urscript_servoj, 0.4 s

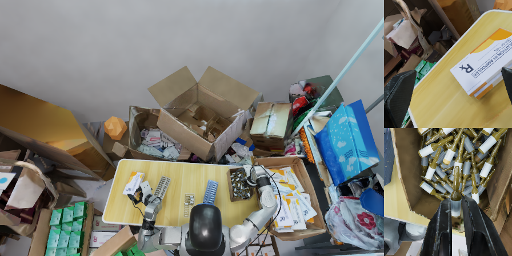R joints -90 -65 80 32 91 84 18, 289 -237 152, 0 14 -99, 19 -97 -14, 9. L joints 2 42 15 -31 -56 59 72, 235 382 144, 46 81 -36, 66 -58 -48, 81. Camera -87 45 1249, 57 3 -82, 5 -100 0
servoj([-1.5632, -1.1349, 1.3984, 0.5641, 1.5948, 1.4702, 0.3150]) # right
rq_move(228) # right
servoj([0.0334, 0.7300, 0.2698, -0.5483, -0.9776, 1.0272, 1.2514]) # left
rq_move(3) # left

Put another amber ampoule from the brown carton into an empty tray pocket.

servoj([-1.6720, -1.0935, 1.4739, 0.6176, 1.4212, 1.4855, 0.5396]) # right
rq_move(250) # right
rq_move(0) # left
